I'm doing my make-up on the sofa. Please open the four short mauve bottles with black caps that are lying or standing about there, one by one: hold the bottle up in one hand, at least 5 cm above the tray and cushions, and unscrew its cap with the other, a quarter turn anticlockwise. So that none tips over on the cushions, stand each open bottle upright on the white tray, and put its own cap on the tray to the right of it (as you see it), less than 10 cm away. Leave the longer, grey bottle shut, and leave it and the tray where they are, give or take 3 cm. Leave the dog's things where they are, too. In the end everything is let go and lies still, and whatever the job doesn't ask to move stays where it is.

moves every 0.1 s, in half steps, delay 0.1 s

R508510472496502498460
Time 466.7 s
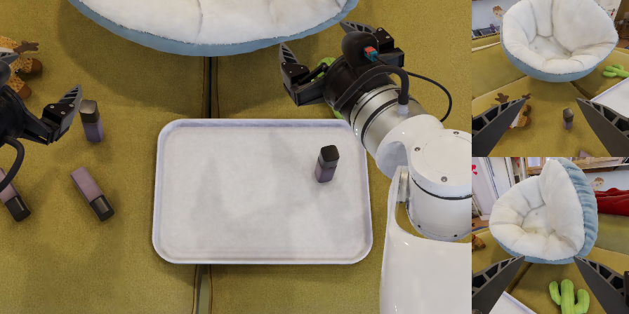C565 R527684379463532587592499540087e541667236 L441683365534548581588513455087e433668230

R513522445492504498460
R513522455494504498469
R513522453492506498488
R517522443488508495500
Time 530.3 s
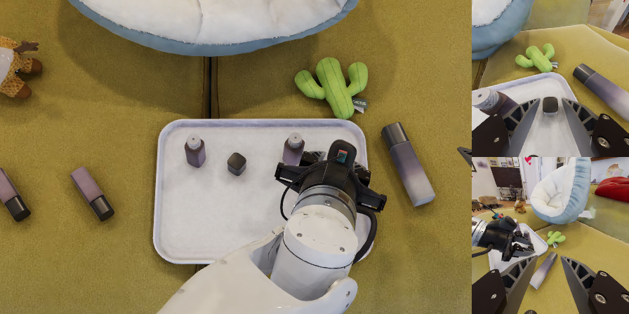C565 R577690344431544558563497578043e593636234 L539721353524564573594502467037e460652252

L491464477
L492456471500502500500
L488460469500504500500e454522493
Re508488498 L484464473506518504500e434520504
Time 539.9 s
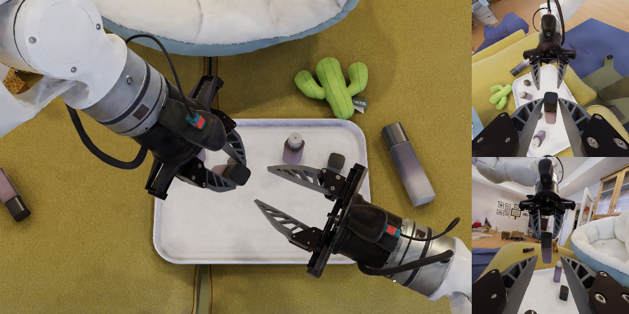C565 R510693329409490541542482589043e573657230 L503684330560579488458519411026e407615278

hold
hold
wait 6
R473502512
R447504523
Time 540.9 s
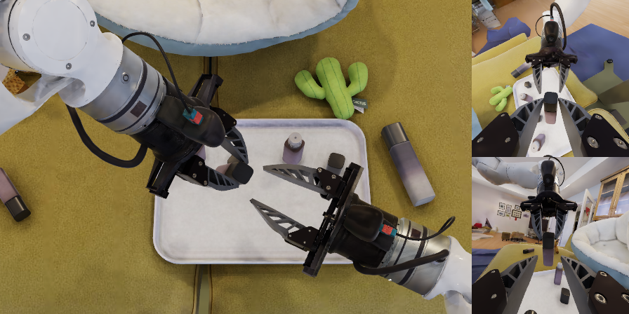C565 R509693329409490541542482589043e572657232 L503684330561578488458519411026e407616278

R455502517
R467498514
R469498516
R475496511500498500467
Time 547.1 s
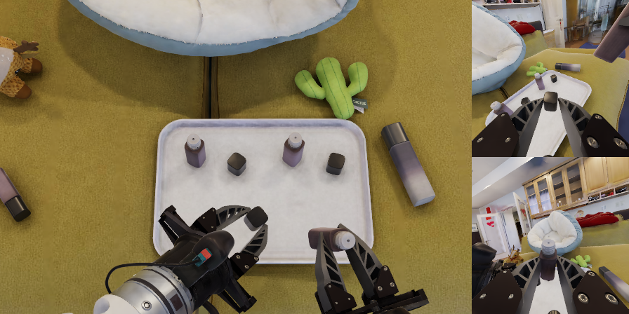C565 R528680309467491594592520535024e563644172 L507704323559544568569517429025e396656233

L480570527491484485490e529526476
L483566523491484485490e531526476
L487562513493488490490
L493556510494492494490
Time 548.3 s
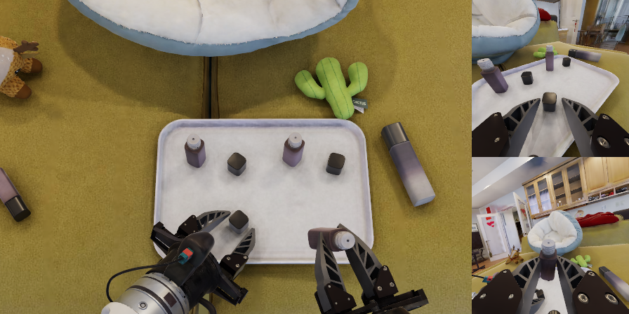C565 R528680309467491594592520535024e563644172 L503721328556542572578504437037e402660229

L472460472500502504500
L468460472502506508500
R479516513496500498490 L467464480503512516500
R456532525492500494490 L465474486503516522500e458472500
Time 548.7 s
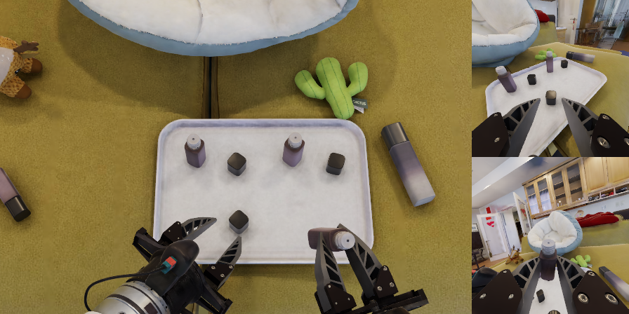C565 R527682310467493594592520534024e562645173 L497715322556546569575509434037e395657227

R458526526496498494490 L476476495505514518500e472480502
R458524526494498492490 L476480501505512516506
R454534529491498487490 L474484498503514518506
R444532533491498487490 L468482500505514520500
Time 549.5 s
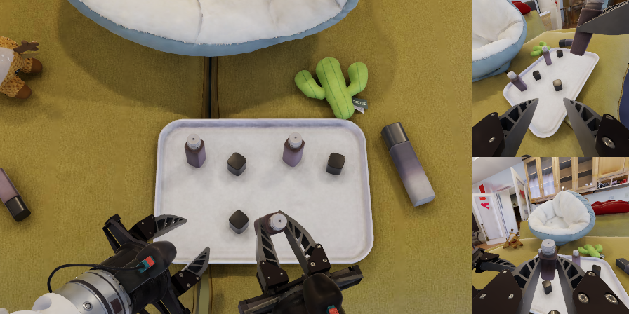C565 R509695320465509593593511534024e555654180 L487711320554558561557528423043e384648230

R467516522496498494490 L480490507503508512500
R465516522496498494490 L482492507503508512500
R456534527491498487490 L476496503503512518500
R442534535491498487490 L465492508503514522500
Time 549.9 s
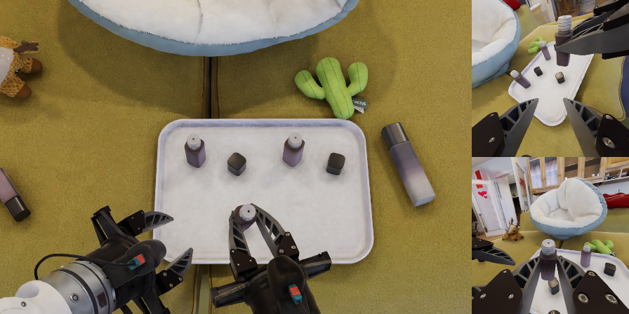C565 R503700324465516592594507534024e552658184 L483710320552563558549534419043e381644232

R465516522496498494490 L480492507503510512500
R467520522494498494490 L479492509503510512500
R460538526491498487490 L474498504503514518500
R448538533491498487490e460524540 L467494510505514520500
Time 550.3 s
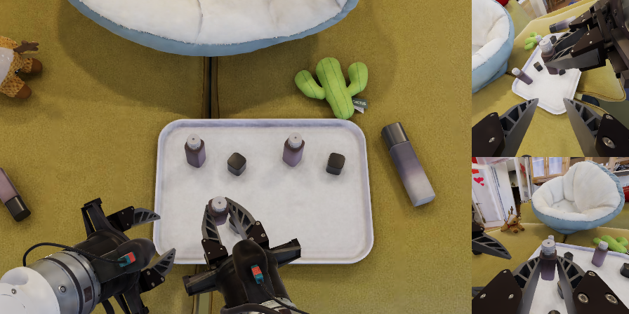C565 R495707328465524591594502535024e548662190 L478710320549568554537540416043e378639235

R462542526492498492490e464520534 L459492510504518526500
R477546519496500496490 L453492509504520530500
R491542510 L449490513506522532500
R496528506 L449492511504522532500
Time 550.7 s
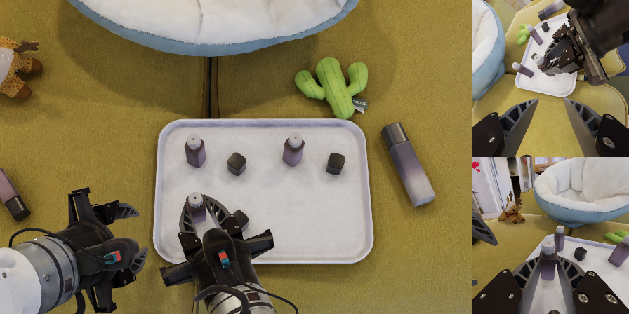C565 R488717332466531589593498536024e542666196 L468709321541577549514548413043e375632239

R500512504500500500514 L449492513504522532500
R500502502500500500514 L449490513506522530500
R500498502500500500511 L449490513506522532500e493474512
L449492511504522532500
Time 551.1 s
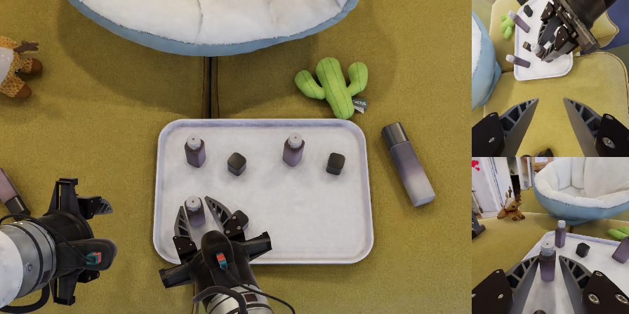C565 R488718332466531589593498536036e541666197 L459709322531583546492550414043e374626242

R507484486 L453490511504522530500
R512468471 L449492511504522532500
R526458459502494498500 L451492511504520530500
R538454460504490496500 L455492509504520528500
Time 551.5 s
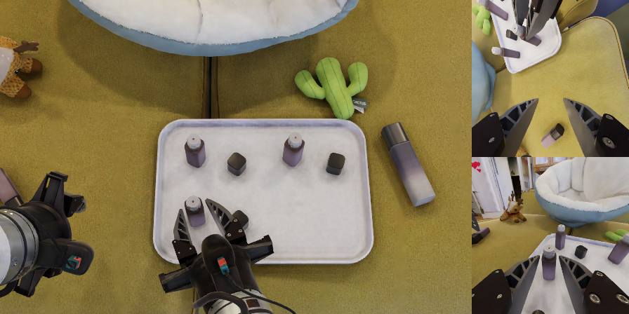C565 R489714329465530589593498537037e544664193 L449708323519588543468547418043e373621245

R538464472504492496500 L467494508505514520500
R541466484508484494500 L468496506503514520500
R552460493514476493500 L462496506503518524500
R554468501512482493500 L467494508503514520500
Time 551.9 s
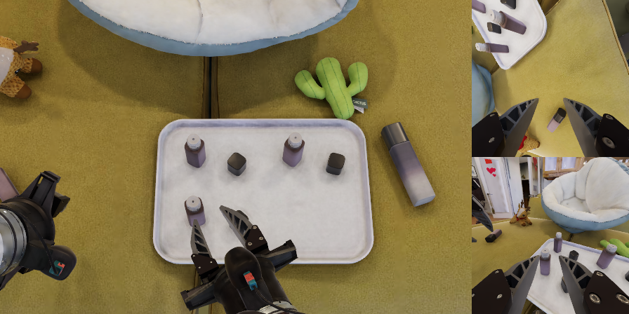C565 R497704324455525586587492548037e555659189 L440707324508590544448541425043e373618247

R552474507510480493506 L470496506503512520500
R555470513514474493506 L468496506503516524500
R557476519513480491500 L478496505503514520500
R553478519511482491500 L484496505503514518500
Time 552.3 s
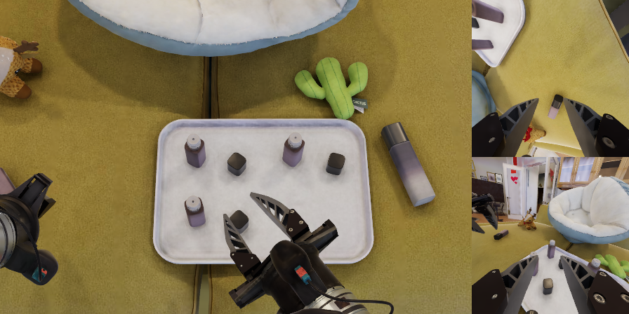C565 R506699325444521580579484560042e568655193 L434707325498589545436534431043e373616248

R547474515512480493500 L486498503501516520500
R555476519512482493500 L486496503501514518500
R535488514506488494500 L492496504503508512500e502504502
R529488514504492496500 L492498502502506508500e502506500
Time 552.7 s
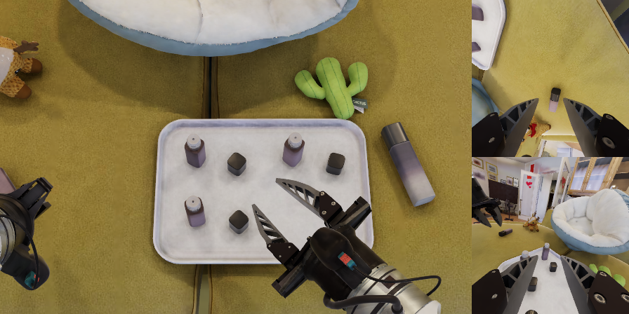C565 R514695328435518573570477568042e575653199 L431706326492588547427527437043e374615250

R523486509504492498500 L496502498500506506500
R527486512506494498500 L494500502502506506500
R523490509504496498500 L496500502500504506500
R520492507502496498500 L496498502500504506500
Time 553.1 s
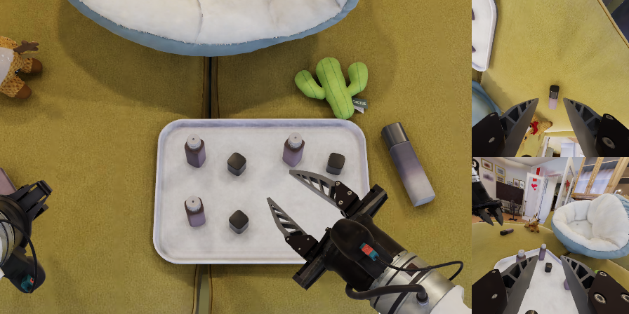C565 R517693329431517571566475571042e578652202 L430707325490588547424523439043e374616250

R518490507504496498500 L498498504502504506500
R518490507504496498500 L496498502502504504500
R518492507502496498500 L498498502500504504500
R514492507 L496498502
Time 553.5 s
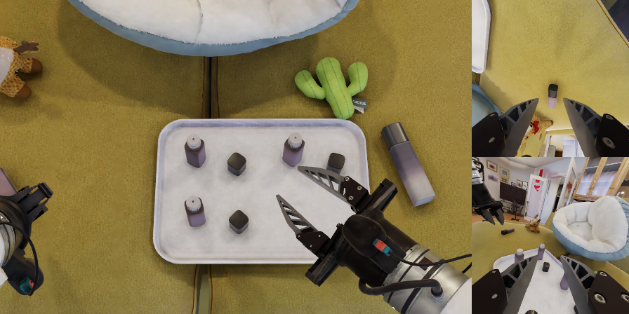C565 R520692329429516569564473572042e579651203 L429707326488587548422522441043e374615250

R510494507
R506496502
R504498502
R504498502
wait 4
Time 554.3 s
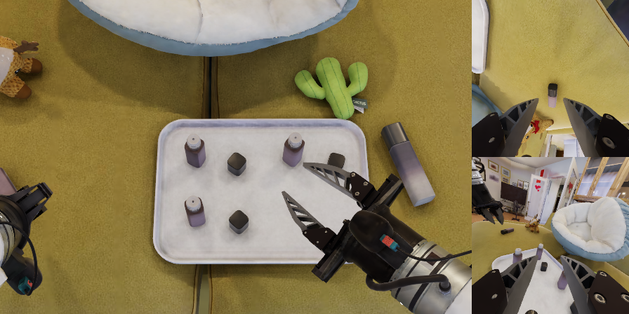C565 R521691330429516568563472572042e580651204 L429706326488587548421521442043e376616252

hold
L500514508494500508500
L499526516487500515500
L503532520483502519500
L499532520481502523500
L495536522489500515500
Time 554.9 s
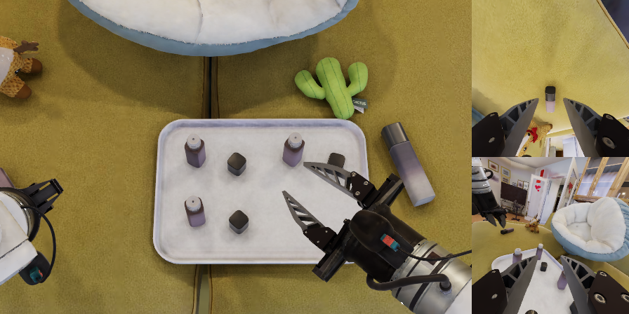C565 R521691330429516568563472572042e580651204 L428713329476590537419503441043e381618259

L495540524
L489542513
L492538506
L496522502498500500468e508500506
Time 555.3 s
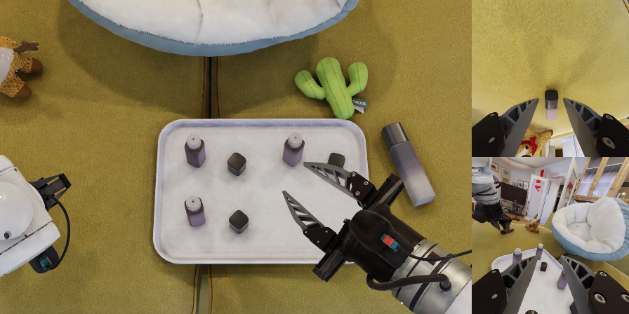C565 R521691330429516568563472572042e580651204 L427718333474589537419501441043e386620263

L500510498498500500468e504494506
L502498502500500500480
L502498502500500500485
L502500500500500500485
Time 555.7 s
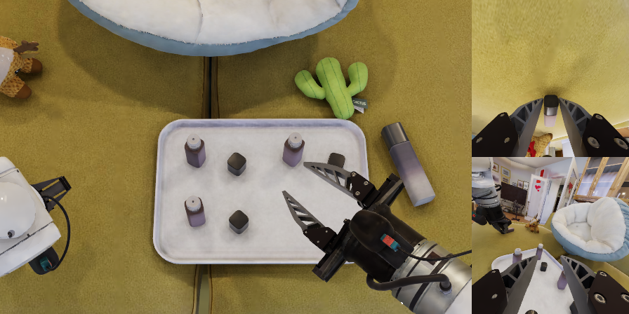C565 R521691330429516568563472572042e580651204 L426720332474590536419500441026e387620264

L502500500500500500485
R502500498502498498500 L502470500
R504498496 L504440500498500498490
R504500498 L504450506
R502502496502496500500 L522456507499498488490
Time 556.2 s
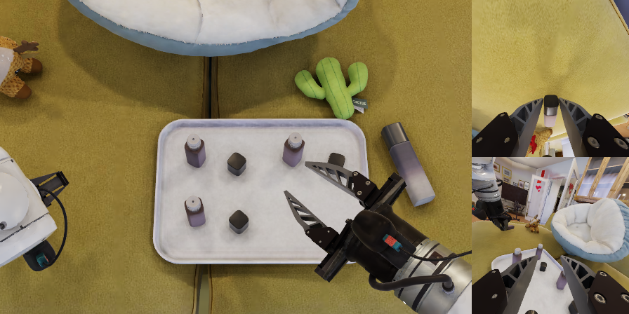C565 R522690330429516568563471572042e580650205 L427713333474590535419500441026e385617264

R502502496502494500500 L542454496493498482490
R504502498502494498500 L552438505495498478490
L532458506499498486490
R500502496502496498500 L538474504497498486490e504482508
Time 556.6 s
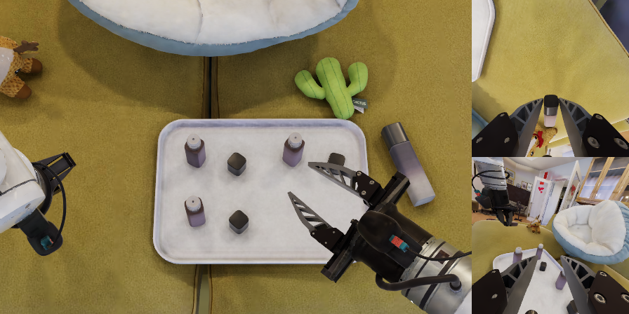C565 R523690330427515566560469574042e581650206 L435705332485594531421508440026e384614264

R500502494502494498500 L560482498491498479490e509486515
R500502496502492498500 L572474506493498478490
L548480507497498486490
R500502498502496500500 L550484503495500484490
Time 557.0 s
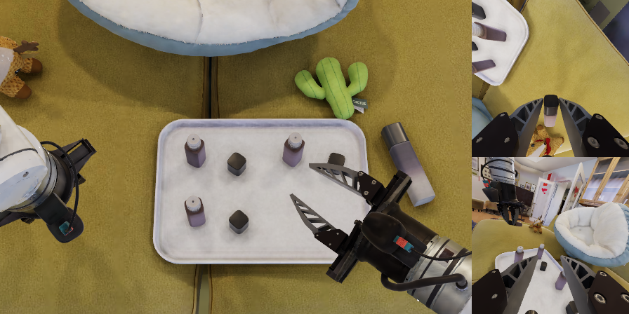C565 R523690329424515564557467575042e582650207 L445702331496596526423514438026e386612265

R500502494502494498500 L564484500493498480490
R502502496502492498500 L576480502493498476490
R500500498502494498500 L552488499495498484490
R500502498502496498500 L550490501495498484490
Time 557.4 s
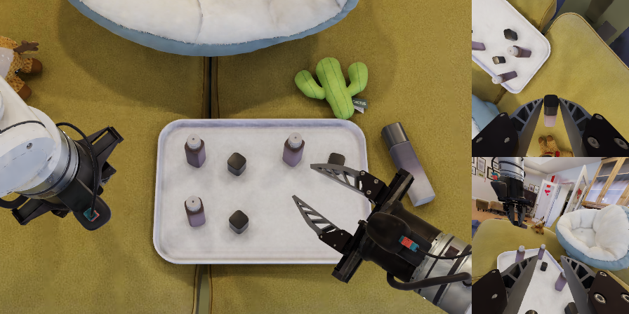C565 R524690329422515561554465577042e582649209 L458698332510597522426522436026e388613267

R500502494504494498500 L564488498491498479490
R502504494504492498500 L576482498491498477490
R500504498 L550488499495498484490
R498502500502496498500 L552490499495498484490
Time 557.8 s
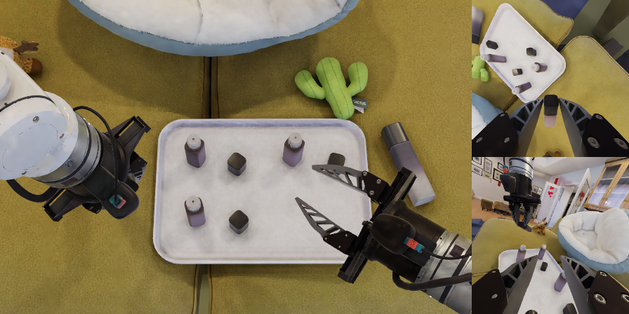C565 R525690329420514558550463578042e583649211 L470695331523596517430528434026e391615269

R496502498502494498500 L562488498491498479490
R498502496502492498500 L576482498491498475490
L550488499495498484490
R496502500502496498500 L550490497493498484490
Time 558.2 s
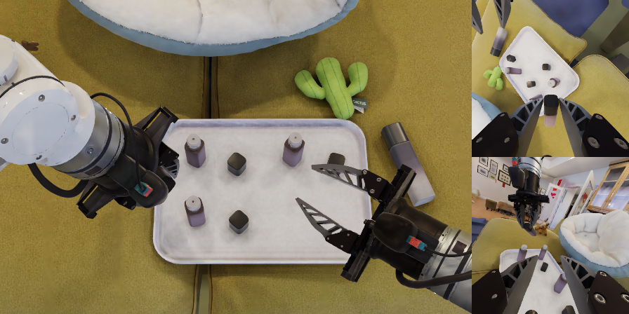C565 R525690328418514556547461579042e583649213 L482692331535593513436534431026e394617271

R492504500504492498500 L564486498491498477490
R492504500504492498500 L574482498492498473490
R494504502504492498500 L572484498488498471490
R492502500504490498500 L566486498488496469490
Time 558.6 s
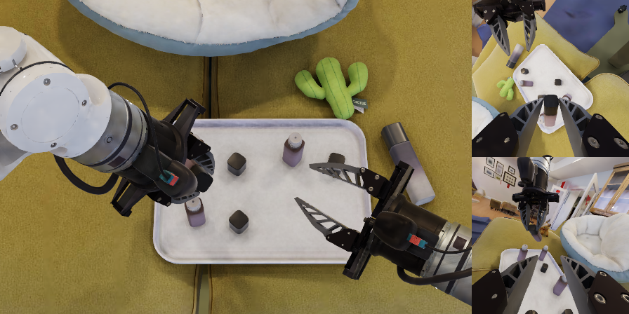C565 R524690328416514552543458580042e583650215 L496689330551586507443540428026e397621272

R494502502502494498500 L544492501491496477490
R494502502502494498500 L536496496491498477490
R492504500504492498500 L536492498490498473490
R492504502504492498500 L530496498489496477490
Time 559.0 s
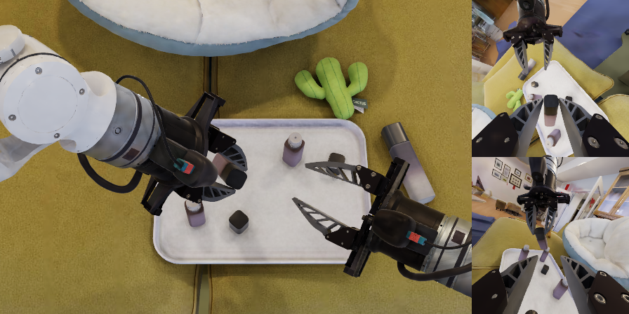C565 R523690329413513548538456581042e583650219 L504687330565576502451544425026e400625271

R492502502502494498500 L524496499491496477490e507534486
R492502500502494498500 L522496497491498477490e507534486
R494502498 L518498499491496479490
R494504500502496500500 L514498501493496484490
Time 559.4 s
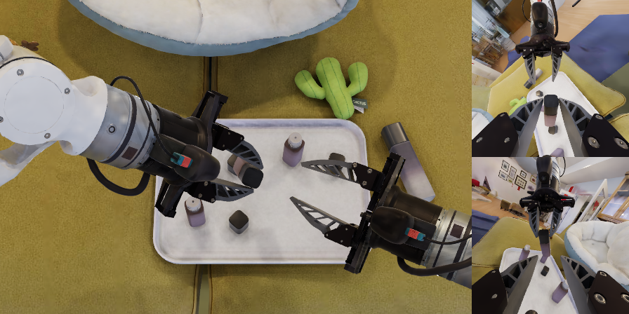C565 R522690329412514545535454582042e582650221 L509686330576565500460547421026e401630269

R492504500 L514498499493498484490
R492502500 L516498499493498482490
R492502500 L516498499493498482490
R492504498 L508500498495498490490
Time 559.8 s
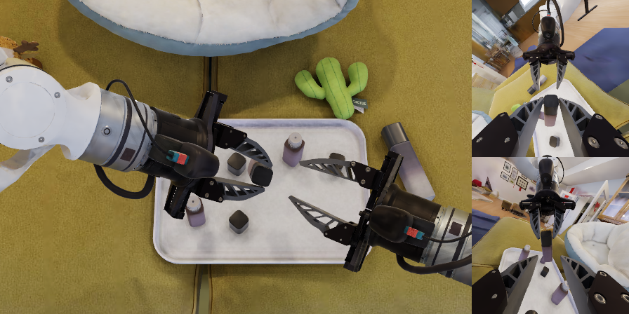C565 R522690330411513544534453582042e582651222 L511685330582557498465548419026e402633268

R494504498e490508501
R496504498
hold
hold
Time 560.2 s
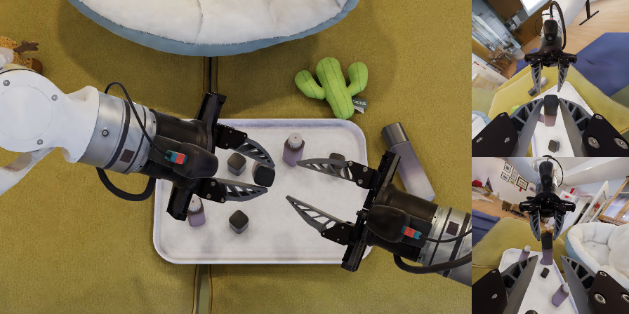C565 R521690330411513544534453582042e581652222 L512685330584555498467547418026e402634267

hold
hold
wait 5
R481506511504498498500
R463514522506498498500
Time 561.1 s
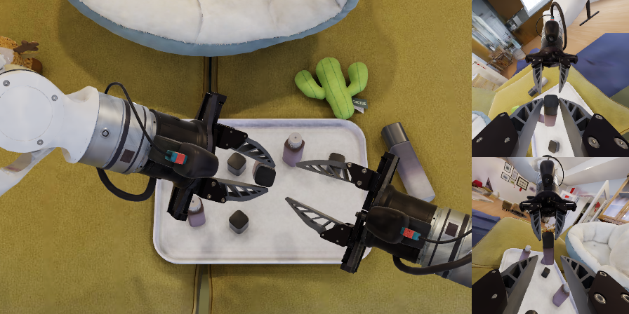C565 R520692330411514544533453582042e580653223 L512685330584554498467547418026e402634267

R452508525
R455504523
R465500520
R473500516
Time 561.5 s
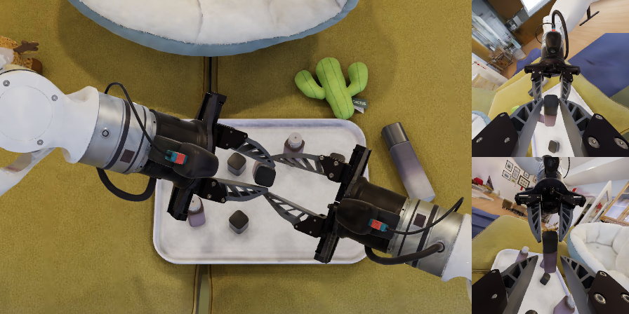C565 R511694334411513543532451581042e576655226 L512685330584554498467547418026e402634267

R485498509502502500468
R494498504502500500468
R498498500500500500479
R498498500500500500487
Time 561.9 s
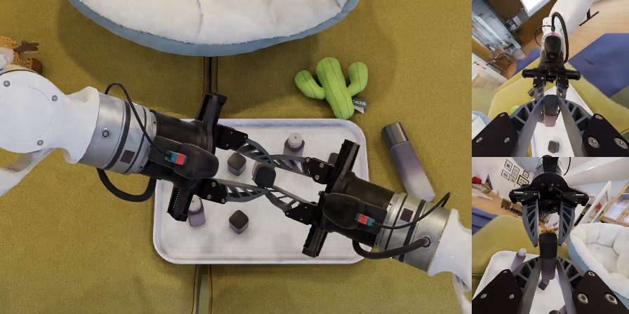C565 R510694335411513544533451581024e574656227 L512685329584554498467547418026e402634267

R498498500500500500487
R498498500502500500487
R500498500502506504490 L500500502500492496490
R500498500501514510490 L500500502500486492490
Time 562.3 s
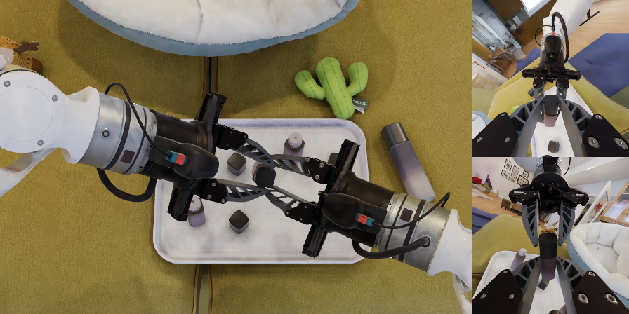C565 R510693336412512546535450579024e574657225 L512684330585553500470548417026e401635265

R498502496499522516490 L498504498501478486490
R498502496499528518490 L498504496499472482490
R496504494499530518490 L496506494499468482490
R496504494499530520490e449524439 L496506494499470482490
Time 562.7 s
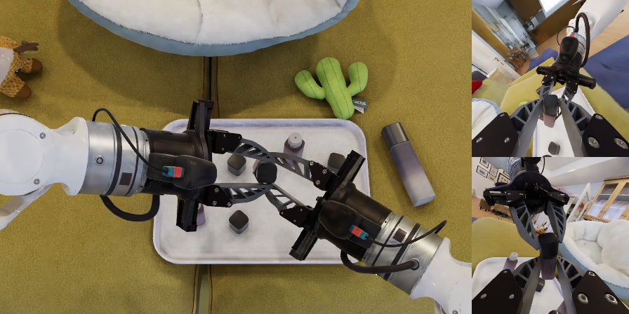C565 R510693337422502562555455571024e569660217 L512684331589543517492551414026e396640258

R496504494499530520490e445522443 L496506492499470482490
R498502496499530520490 L496506494499470480490
R500502494499530520490 L498504492499470480490
R500504496497530520490 L498506492497470482490
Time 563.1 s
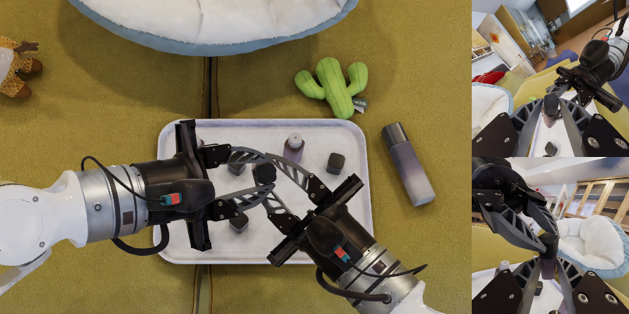C565 R510693337435493576572463558024e560664207 L512684331589532534514551415026e392645248

R500504496499530520490 L498504492497470482490
R500502498499532520490 L498502492499470482490e509538442
R502502498499532520490 L498502492499470482490e517540443
R502502498499532520490 L500502492497468480490
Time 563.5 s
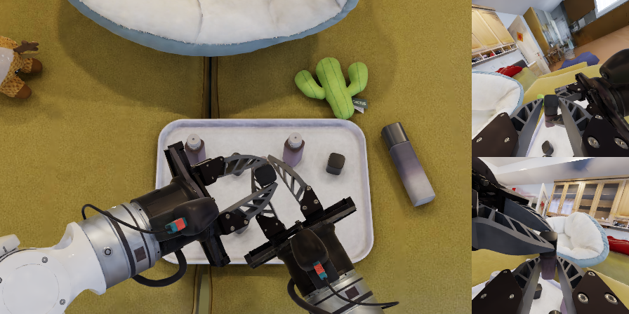C565 R510693337458485589589477538024e547666200 L512683330581519555542546422026e393652238

R502502498499518512490 L501494486499482488490
R502500498500506504490 L501486482
L501486488
L501490490
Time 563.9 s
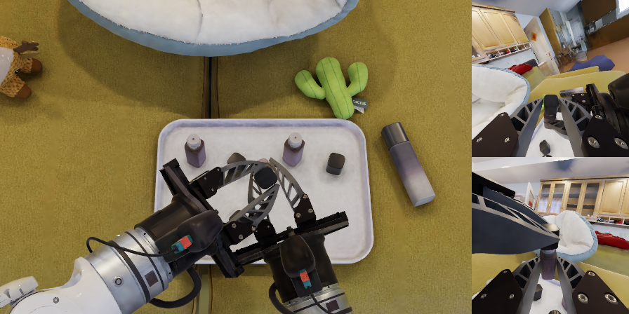C565 R510693336466483592593481531024e540666197 L512681328578515561551543426026e394655232

L501490490
L501490488
L499490488
L499492490
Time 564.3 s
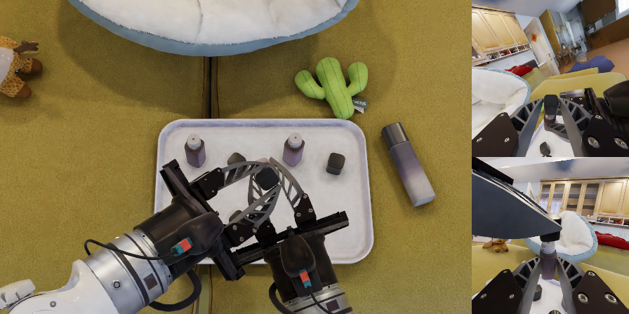C565 R510693336466483592593481531024e540666197 L512678326578515561551543426026e393654232

L499490490
L500494492
L500500494
L500504496
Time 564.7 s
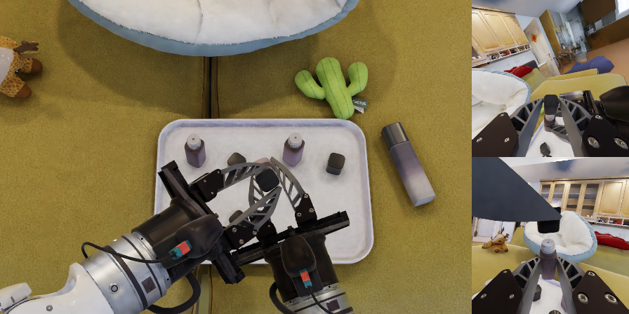C565 R511693336466483592593481531024e540666197 L512676325578515561551543426026e392654231

L498504498
L498504498
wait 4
R510518499490500499490 L484496493
R522536497480500499490 L469490486
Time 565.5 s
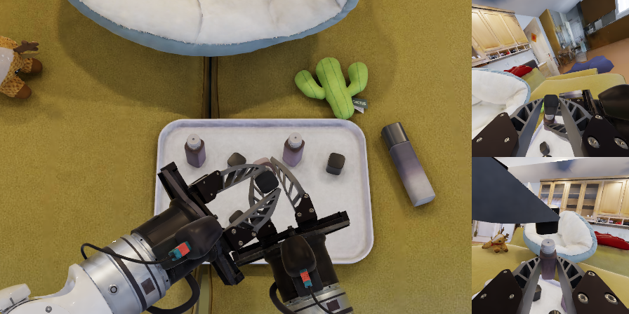C565 R511694336466485593593482531024e541666196 L511677325578515561550543425026e390653230

R528544496470500498490 L461488484
R528542496466500498490 L461488484
R526536496466500500490 L477494491
R526538496466500500490 L492498498
